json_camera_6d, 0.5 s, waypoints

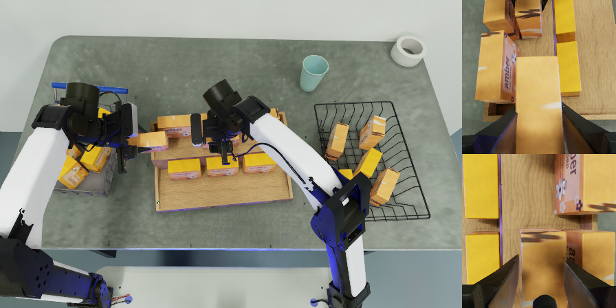R -46 -45 837, -35 16 92, -8 -99 15, 35. L -208 -30 771, 53 12 84, 11 97 -21, 33. Camera 883, 3 -43 -90
{"right": {"position": [-0.046, -0.045, 0.837], "rotation": [-0.935, 0.020, -0.353, -0.076, -0.986, 0.146], "gripper": 0.035}, "left": {"position": [-0.208, -0.030, 0.771], "rotation": [0.840, -0.206, -0.502, 0.110, 0.971, -0.214], "gripper": 0.033}}

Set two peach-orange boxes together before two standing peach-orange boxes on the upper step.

{"right": {"position": [-0.046, -0.048, 0.839], "rotation": [-0.937, 0.017, -0.348, -0.065, -0.990, 0.127], "gripper": 0.047}, "left": {"position": [-0.208, -0.030, 0.771], "rotation": [0.839, -0.207, -0.503, 0.110, 0.970, -0.215], "gripper": 0.019}}
